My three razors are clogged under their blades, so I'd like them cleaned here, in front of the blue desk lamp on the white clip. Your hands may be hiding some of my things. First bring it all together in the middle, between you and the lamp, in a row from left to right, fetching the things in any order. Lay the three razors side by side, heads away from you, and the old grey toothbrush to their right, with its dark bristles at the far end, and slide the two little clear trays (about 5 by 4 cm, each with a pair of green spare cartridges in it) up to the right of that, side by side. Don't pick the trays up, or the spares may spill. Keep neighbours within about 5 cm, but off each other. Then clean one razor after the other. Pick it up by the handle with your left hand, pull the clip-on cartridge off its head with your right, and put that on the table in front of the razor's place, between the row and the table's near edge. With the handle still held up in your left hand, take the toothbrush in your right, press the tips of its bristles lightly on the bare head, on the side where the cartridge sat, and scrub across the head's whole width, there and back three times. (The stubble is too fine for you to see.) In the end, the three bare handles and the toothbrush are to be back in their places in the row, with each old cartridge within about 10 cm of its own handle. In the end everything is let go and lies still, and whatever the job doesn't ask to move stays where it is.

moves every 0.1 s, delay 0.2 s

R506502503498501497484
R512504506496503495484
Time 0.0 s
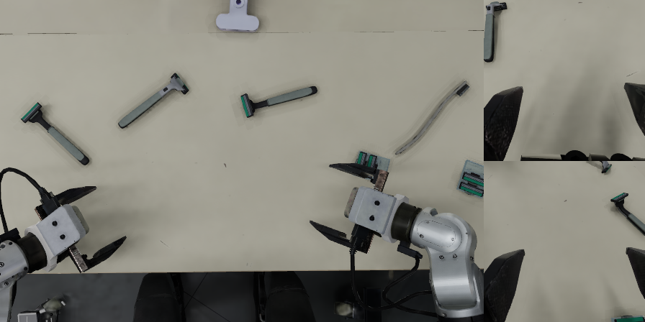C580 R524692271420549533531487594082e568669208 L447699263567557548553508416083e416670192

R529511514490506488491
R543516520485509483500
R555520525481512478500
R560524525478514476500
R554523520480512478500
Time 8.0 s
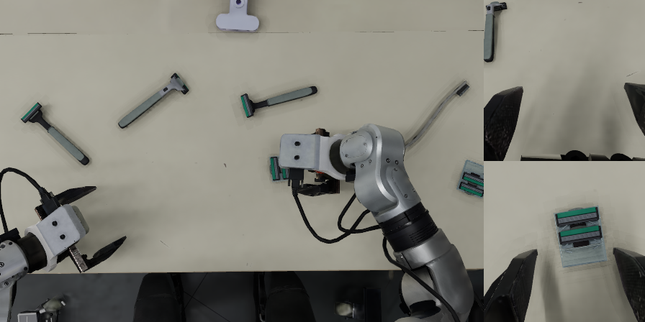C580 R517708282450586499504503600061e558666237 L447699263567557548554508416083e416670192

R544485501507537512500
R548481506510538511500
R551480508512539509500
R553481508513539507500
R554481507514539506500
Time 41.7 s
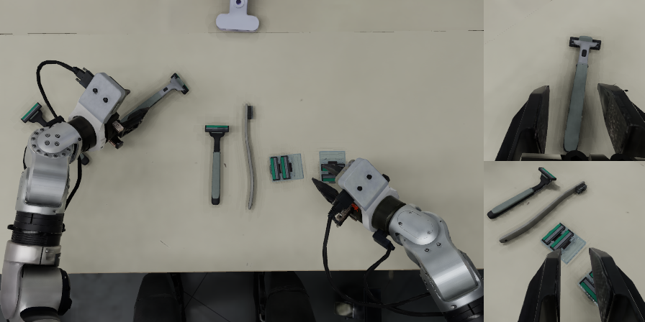C580 R524696279433554551562502578022e573658212 L454707309553560560575499434039e430674234

L502518502
L500513500
L499507499
L500504499
L500503499
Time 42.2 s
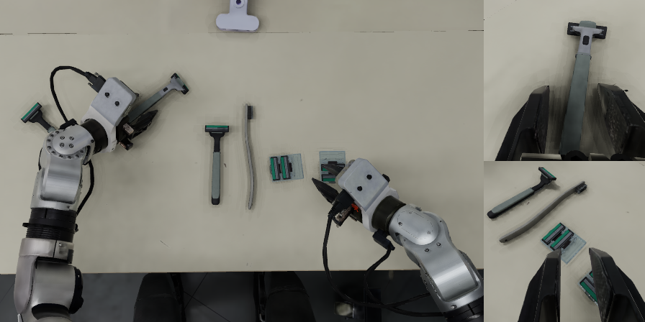C580 R524696279433554551562502578022e573658212 L455713310552560560576500434039e433675235

L500503499
L500503499
L501502499
L501502499
hold
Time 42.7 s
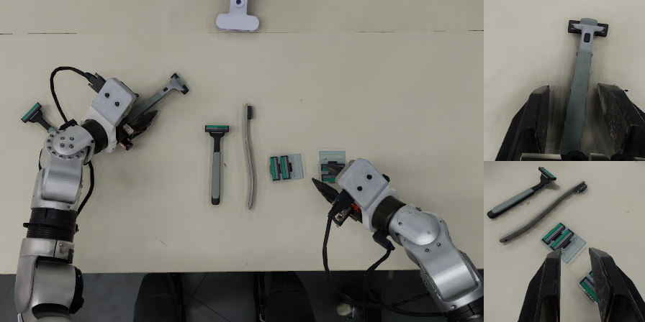C580 R524696279433554551562502578022e573658212 L455714310552560560576500435039e433675235

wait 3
L500500500500500500461
L500500500500500500461
L500500500500500500477
L500500500500500500488
L500500500500500500488
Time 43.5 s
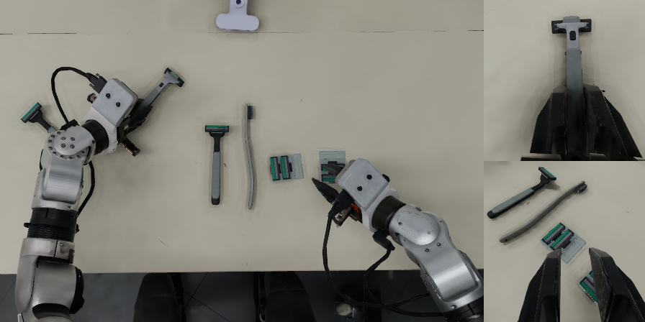C580 R524696279433554551562502578022e573658212 L456714310552560560575500434013e433675235

L500500500500500500488
L500493500
L500486500
L503475494501495499490
L505467488502490498490
L513468474505480497490
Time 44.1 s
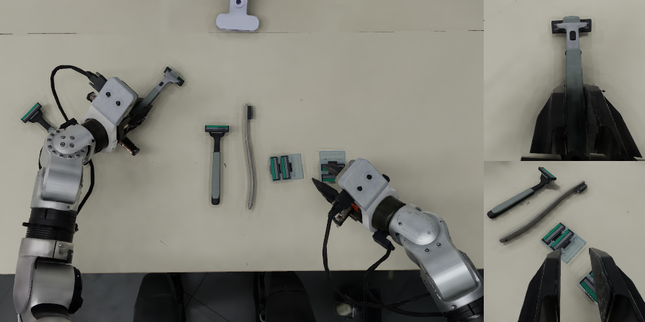C580 R524696279433554551562502578022e573658212 L456711310551561561576500435013e434678232

L517473465507471497490
L520479456509464497490
L515481455511461499490
L510490458508464501490
Re500500500 L502493476505478503490e531507470
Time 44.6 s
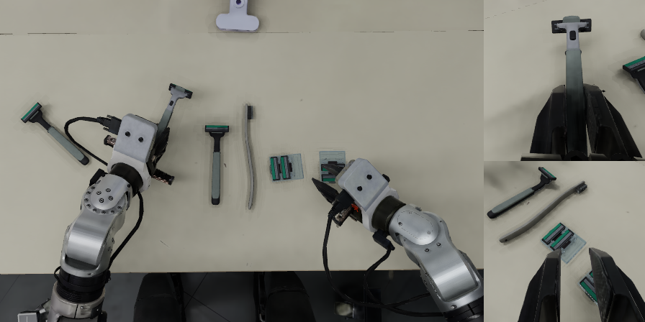C580 R524696279433554551562502578022e573658212 L465704296529554579594498467013e441688219

Re500500500 L502494491503492503490e507501491
Re500500500 L502496498e495500500
L512502485501492498490
Re500500500 L512503485500492498490e513501484
Re500500500 L510500490501496498490e506500490
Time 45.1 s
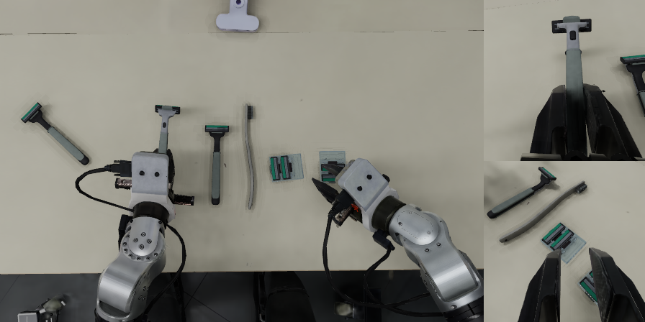C580 R524696279433554551562502578022e573658212 L465702287503550586600503495013e453692208

L506508495497498500490
Re500500500 L509510494496500498490e502500498
Re500500500 L508509495496500499490e499500498
Re500500500 L506504496e494500499
L508514493495499499490
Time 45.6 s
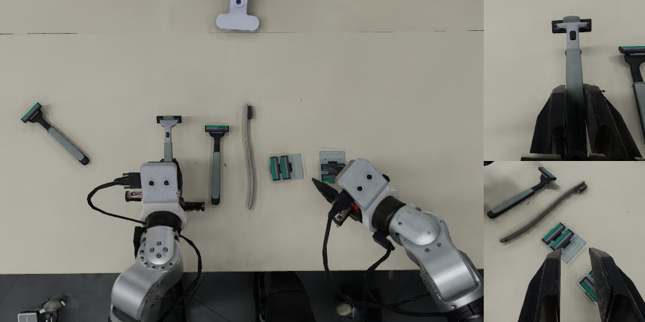C580 R524696279433554551562502578022e573658212 L467705284496552585600503504013e456692205

L508522493492499498490
L508528494491500498490
L506522495494501499490
L505515497497501499490
L505508497
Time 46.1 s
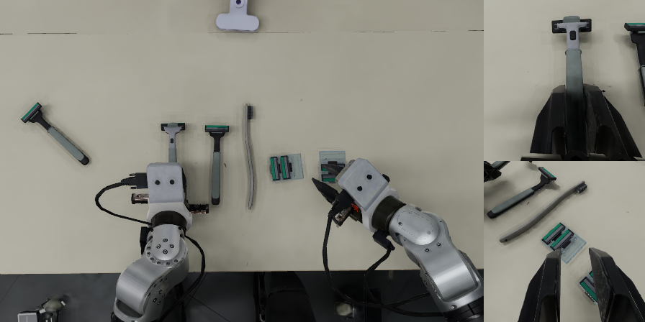C580 R524696279433554551562502578022e573658212 L468712283494559580600502505013e456692206

L505505496
L504502496
L504502496
L504502496
L505502496
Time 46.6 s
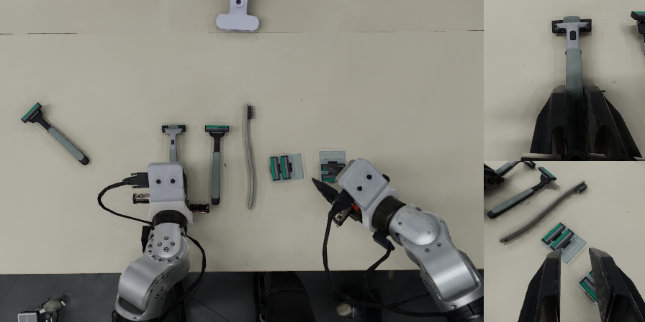C580 R524696279433554551562502578022e573658212 L468713284495560580600502505013e456692205

L504501497
L503500499
L502500499
hold
hold
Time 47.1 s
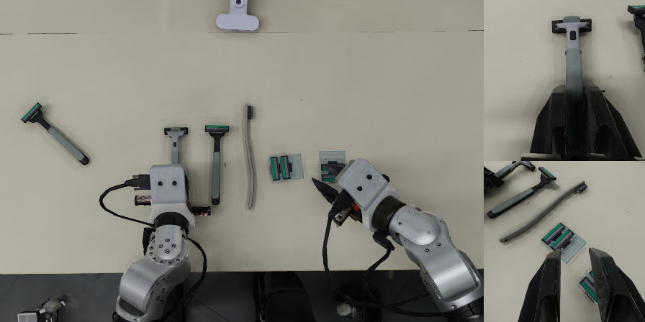C580 R524696279433554551562502578022e573658212 L469714283496560580600502504013e456692205

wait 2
L500500500500500500519
L500499500500500500519
L500496500501500500514
L500494500502500500500
L500483500506500500500
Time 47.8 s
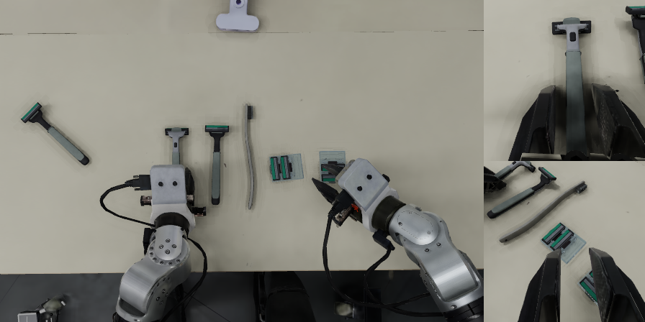C580 R524696279433554551562502578022e573658212 L469713283496560580600501504030e456692205

L498473500509500501500
L487468504510495501500
L476471506509490502500
Re500500500 L480483504505491501500e501500503
Re500500500 L488492502502495501500e497500503
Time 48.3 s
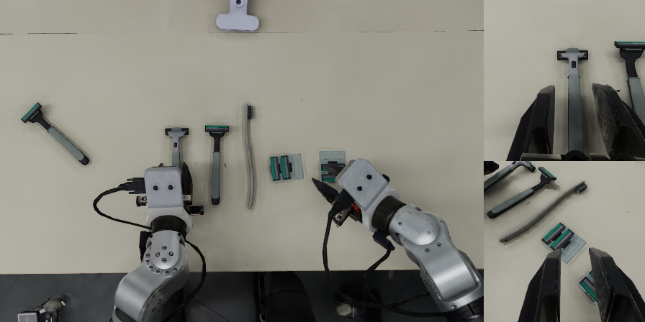C580 R524696279433554551562502578023e573658212 L467703284493550586600500508030e456692205

L472498507498487500500
Re500500500 L475500506498488500500e501500509
L459503509496480500500
Re500500500 L471505505496487500500e500499510
L455505509495479499500
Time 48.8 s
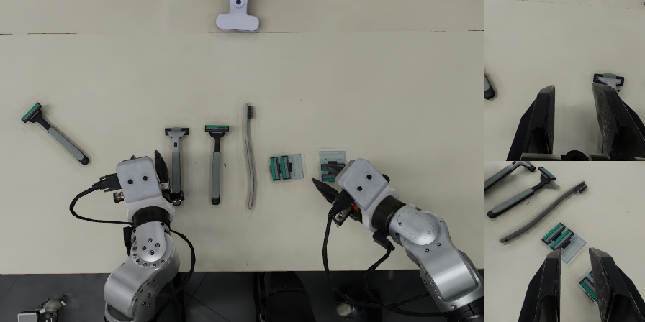C580 R524696279433554551562502578023e573658212 L456700286477548585597501526030e457692209

L442508511493473498500
L429509515492466497500
L426513512491466496500
L437513508492471496500
L450511505493477496500
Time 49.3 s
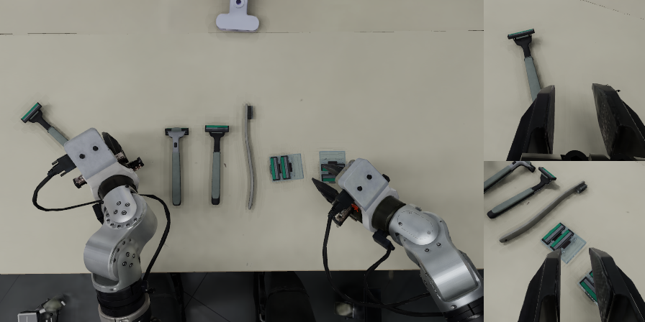C580 R524696279433554551562502578023e573658212 L435700292451554569581500558030e459690218

L470507502495486498500
L486504500498494500500
L495501500
L497498501
L499497503
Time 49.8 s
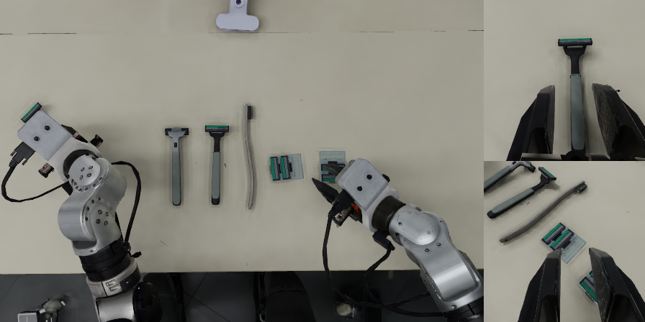C580 R524696279433554551562502578023e573658212 L420704293439561551564501577030e457687228

L499497502
L500498502
L500497502
L500498501
hold
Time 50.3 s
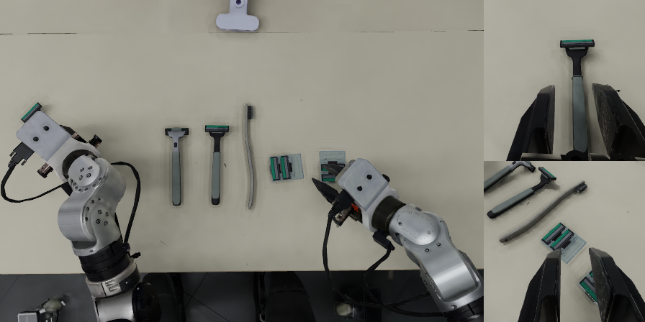C580 R524696279433554551562502578023e573658212 L419703293438560551564501577030e457687228

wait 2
L500503501
L500506502
L499514503
L499521504
L499524503
L499523503
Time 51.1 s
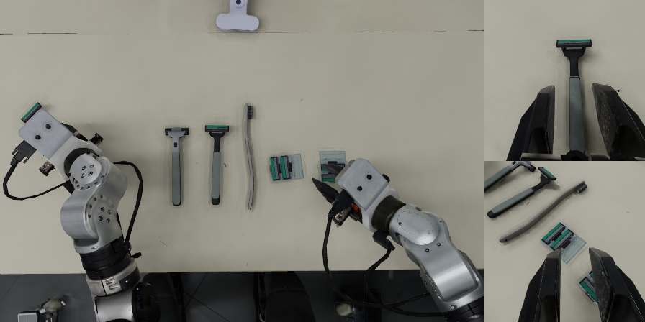C580 R524696279433554551562502578023e573658212 L419707294438560551564501577030e457687227

L499517502
L499512501
L499506499
L499503499
hold
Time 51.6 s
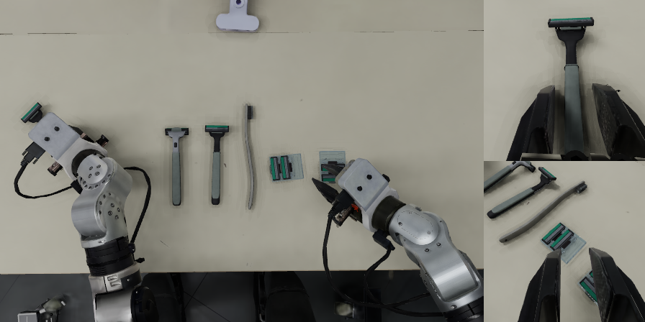C580 R524696279433554551562502578023e573658212 L419713295438560551564501577030e456687226

hold
L499501499499499500470
L499501499499499500470
L499500499500499500484
L499500499500500500489
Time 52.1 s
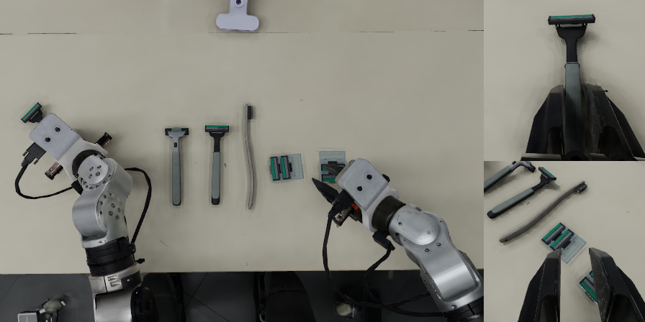C580 R524696279433554551562502578023e573658212 L419714295438560551564501577014e456687226

L499500500500500500489
L500500500500500500489
L500494499
L500487500
L508476498500505499490
L516470497501510499490
L532473491501521499490
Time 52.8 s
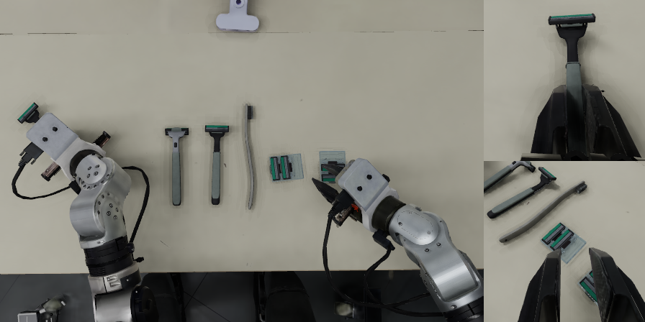C580 R524696279433554551562502578023e573658212 L419711294438560550564503577012e456687226

L546482487500530499490
L559490484500538499490
L565493484501541499490
L563498484501540499490
L561501485501538499490
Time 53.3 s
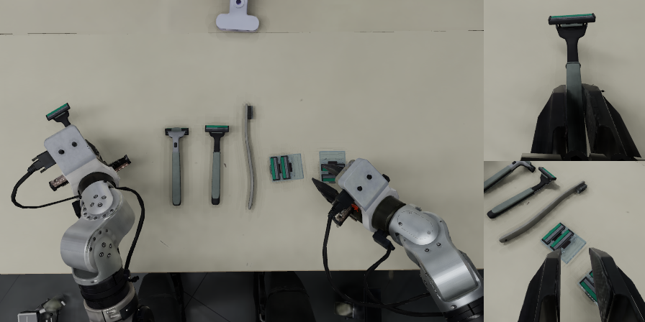C580 R524696279433554551562502578023e573658212 L436703288463560571590503544012e454690218

L548511488500529499490
L536518490500521498490
L521522495500511497490
L510524498500504498490
L503518501
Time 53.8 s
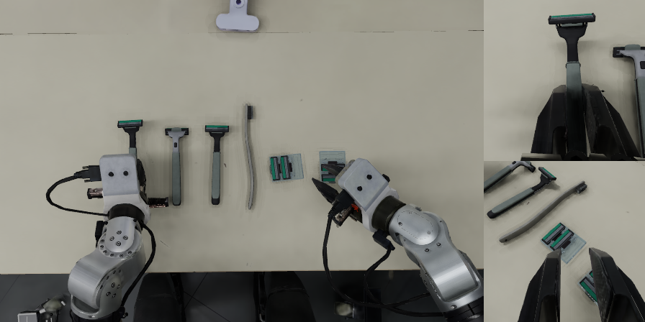C580 R524696279433554551562502578023e573658212 L454708284496561579600502504012e447691208

L500513501
L499507500
L498504499
L498503498
L498503498
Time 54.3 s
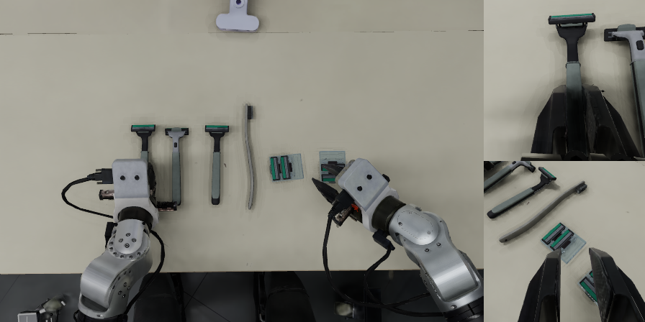C580 R524696279433554551562502578023e573658212 L456713284497560580600501503012e445691206

L498502498
L498502499
L498502499
L498501499
hold
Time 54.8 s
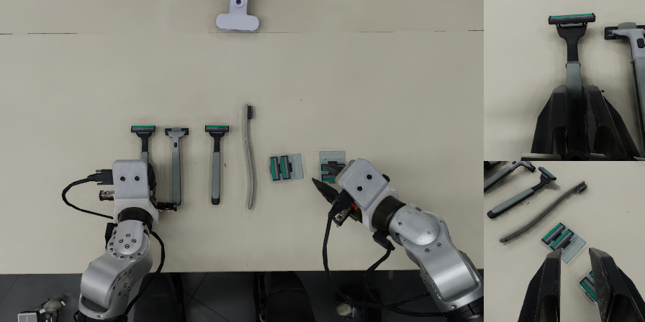C580 R524696279433554551562502578023e573658212 L455714284496560580600501504012e445691205

hold
hold
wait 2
L500500500500500500520
L500499500500500500520
L500497500500500500514
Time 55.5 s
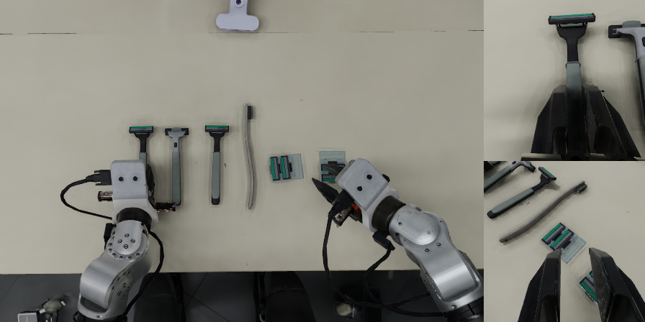C580 R524696279433554551562502578023e573658212 L455714284496560580600501504016e445691205

L500496500
L501488500
L502479501501501499500
L501472503505500500500
L500470505509499500500
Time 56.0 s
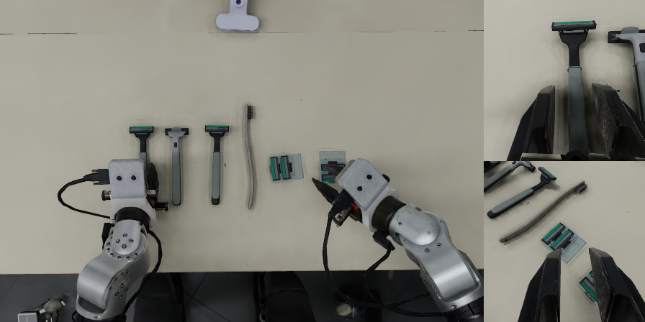C580 R524696279433554551562502578023e573658212 L455709284496560580600501504030e445691206

L500475507512498500500
L501481508514498500500
L500489506510499501500
L502495504505500501500
L501499502
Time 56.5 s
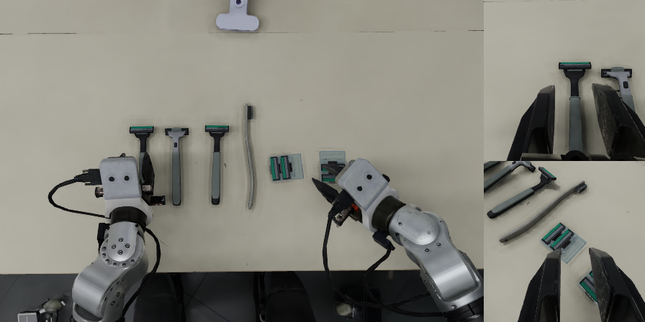C580 R524696279433554551562502578023e573658212 L454700286494548588600501507030e446691206

hold
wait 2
L500505501498500500500
L500509501496500500500
L500519503492500499500
L500528503488501499500
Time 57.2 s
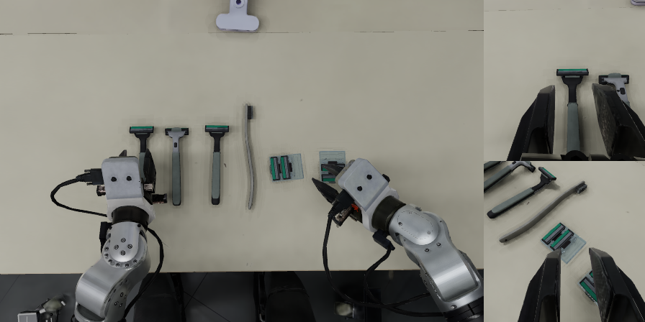C580 R524696279433554551562502578023e573658212 L455700287494546589600501506030e445691206

L500532503487501499500
L500532502488501499500
L500524500493500499500
L500516500496500499500
L501506500
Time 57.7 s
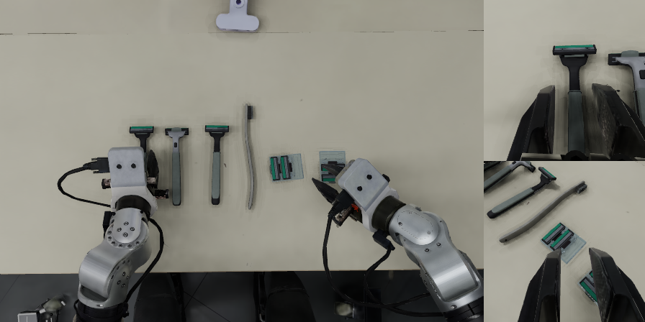C580 R524696279433554551562502578023e573658212 L454711289494559581600502506030e446691210

L500503500
hold
hold
R500500500500500500538 L500500500500500500470
R500500500500500500538 L500500500501500500470
